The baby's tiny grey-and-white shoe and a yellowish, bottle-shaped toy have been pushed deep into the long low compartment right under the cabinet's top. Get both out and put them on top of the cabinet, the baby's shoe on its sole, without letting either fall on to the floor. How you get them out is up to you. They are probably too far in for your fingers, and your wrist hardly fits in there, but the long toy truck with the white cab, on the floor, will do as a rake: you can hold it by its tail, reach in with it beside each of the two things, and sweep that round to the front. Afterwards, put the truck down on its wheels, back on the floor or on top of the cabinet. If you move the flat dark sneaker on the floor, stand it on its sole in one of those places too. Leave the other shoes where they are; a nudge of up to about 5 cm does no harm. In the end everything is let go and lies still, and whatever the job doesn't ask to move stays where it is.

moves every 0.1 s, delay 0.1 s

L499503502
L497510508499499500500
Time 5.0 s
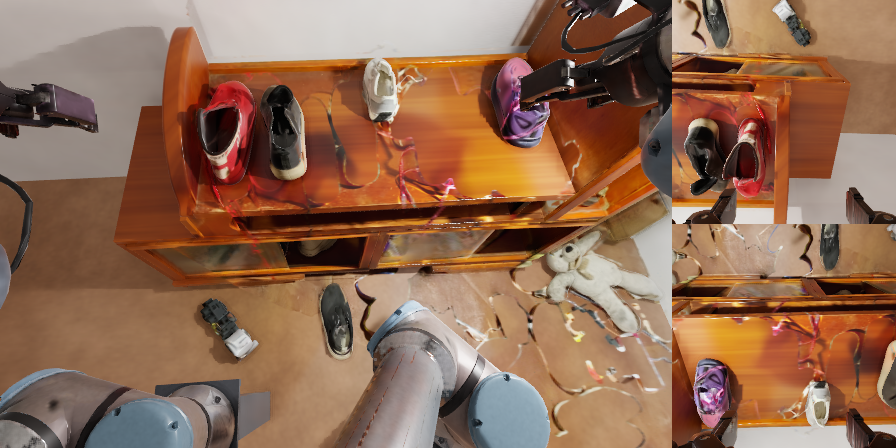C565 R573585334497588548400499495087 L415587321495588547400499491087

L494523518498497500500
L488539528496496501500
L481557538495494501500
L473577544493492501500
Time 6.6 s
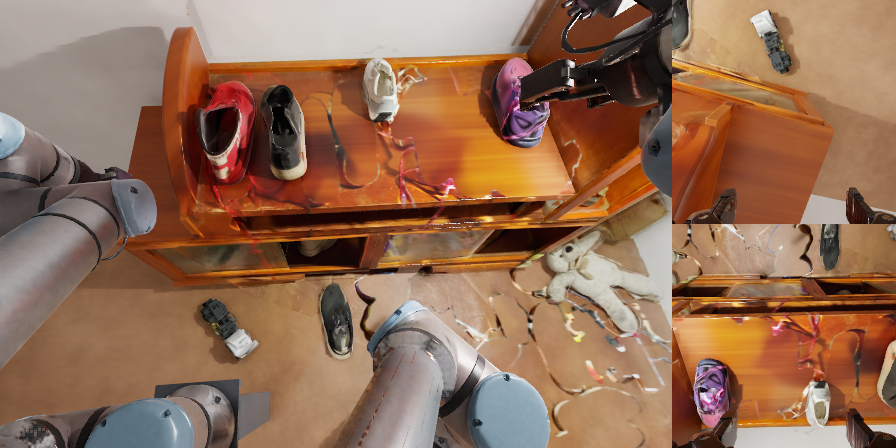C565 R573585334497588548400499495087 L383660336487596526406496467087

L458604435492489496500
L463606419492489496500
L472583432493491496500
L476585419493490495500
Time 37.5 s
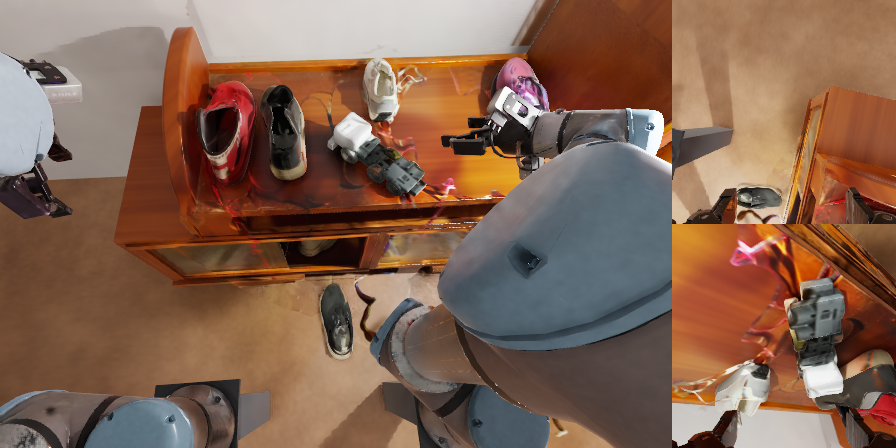C565 R562646370440559554426486434087 L407608311497600499472500596087

R444563487532488515500
R452545484527492512500
R464530485520495509500
R477517489513498506500
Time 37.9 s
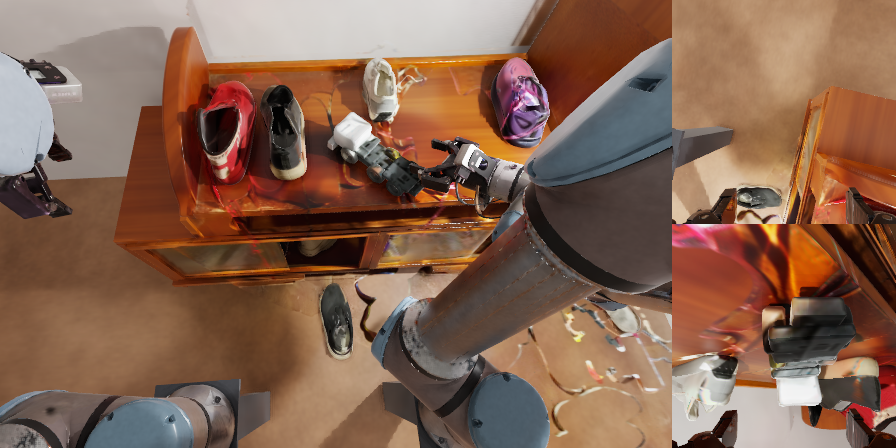C565 R549663368427535558437496423087 L407608311497600499472500596087

R487509493508499503500
R493504496504500502500
R497502498
hold
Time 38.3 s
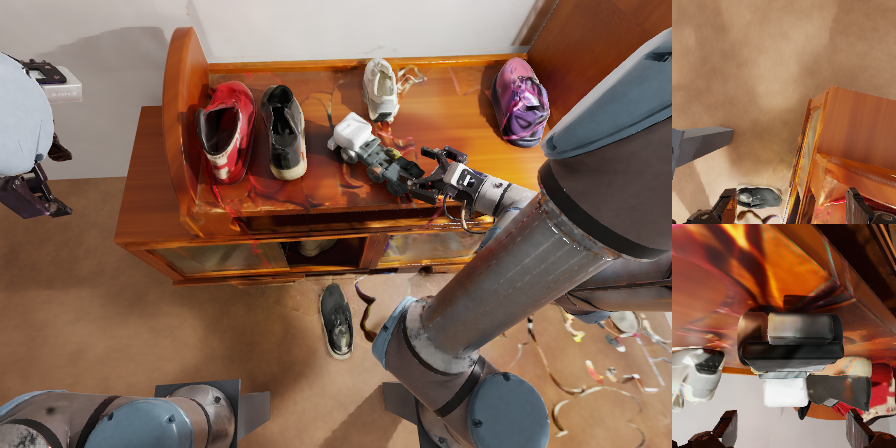C565 R544666366425527560438500422087 L407608311497600499472500596087

hold
hold
hold
hold
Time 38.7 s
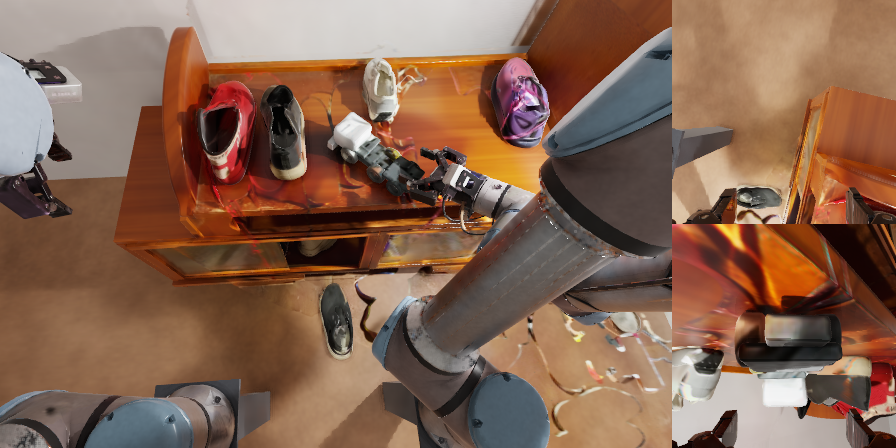C565 R544666366425527560438500422087 L407608311497600499472500596087

hold
R498503503
R496506504
R494508506
R493508506
R493509506
R494509505
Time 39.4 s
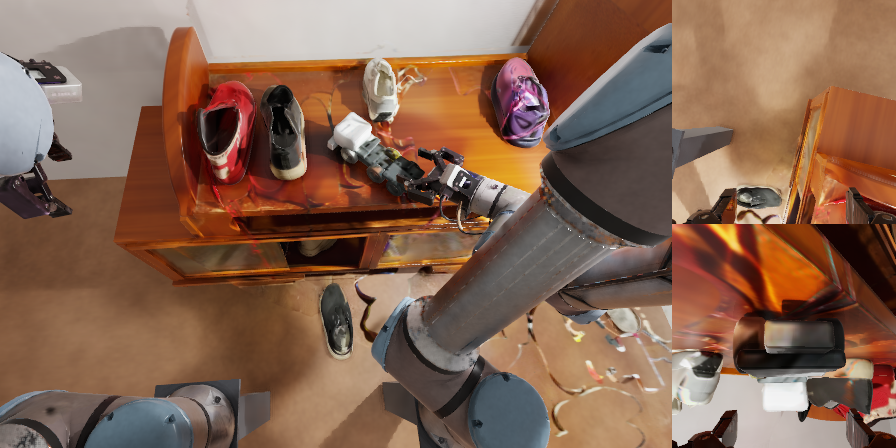C565 R543667367425527560437500422087 L407608311497600499472500596087

R495509505
R495509504
R496508504
R496508504
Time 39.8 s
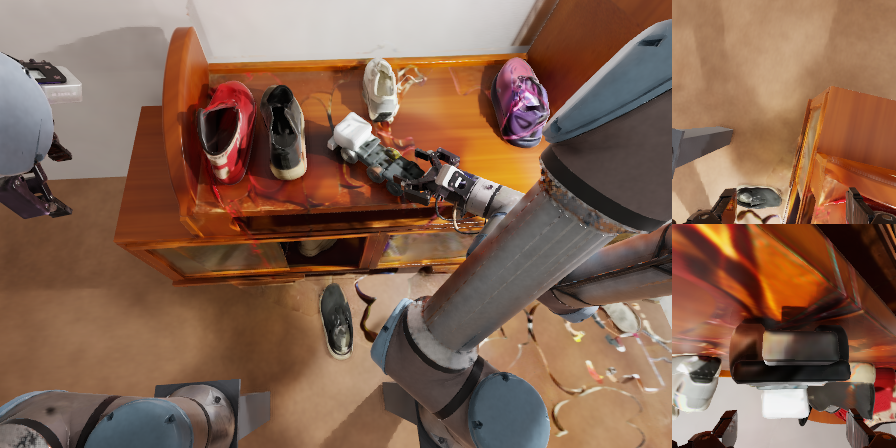C565 R542670368425527560437500422087 L407608311497600499472500596087

R497506503
R498505502
R498505502
R498505501
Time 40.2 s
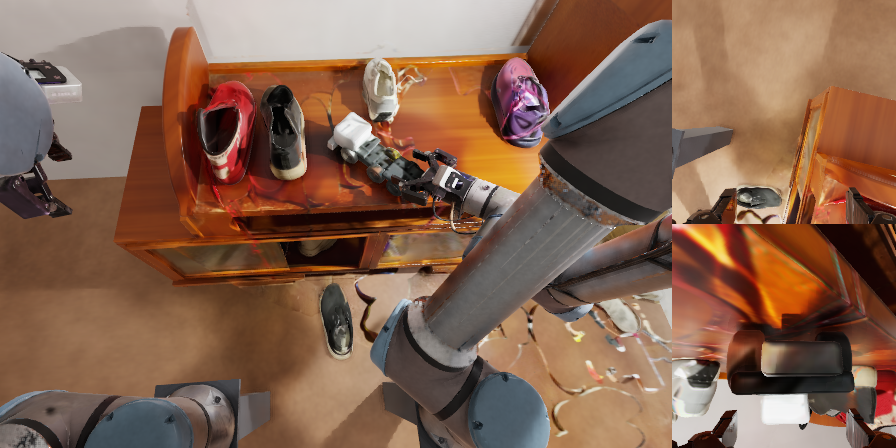C565 R541671368425527560437500422087 L407608311497600499472500596087

R499505501
R499505501
R499505501
R499504501
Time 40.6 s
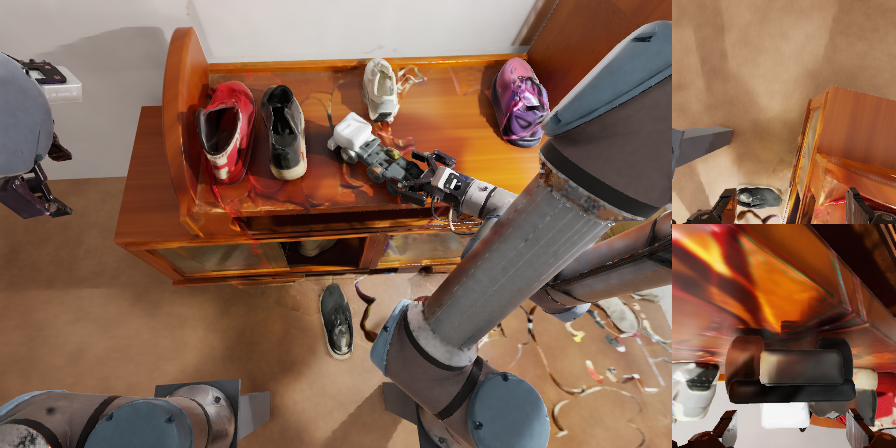C565 R541672369425527560437500422087 L407608311497600499472500596087

R499504501
R499504501
R499504501
R499504501
